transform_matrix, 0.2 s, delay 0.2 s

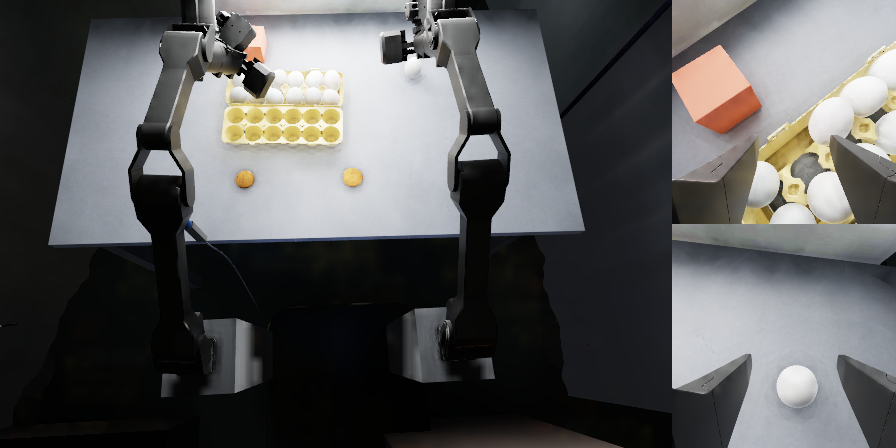R 637 -226 93, 63 7 -78, 12 -99 0, 59. L 607 138 89, 50 -38 -78, -67 -74 -7, 46. Camera -10 -16 841, 30 -2 -95, -5 -100 0
right matrix: 0.770 0.121 0.627 0.637 0.096 -0.993 0.073 -0.226 0.631 0.004 -0.776 0.093; gripper: 0.059
left matrix: 0.545 -0.673 0.500 0.607 -0.560 -0.736 -0.381 0.138 0.624 -0.072 -0.778 0.089; gripper: 0.046

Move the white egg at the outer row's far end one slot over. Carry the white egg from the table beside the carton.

right matrix: 0.773 0.123 0.622 0.637 0.100 -0.992 0.072 -0.228 0.626 0.007 -0.780 0.091; gripper: 0.058
left matrix: 0.555 -0.666 0.498 0.608 -0.558 -0.742 -0.370 0.162 0.617 -0.073 -0.784 0.088; gripper: 0.047
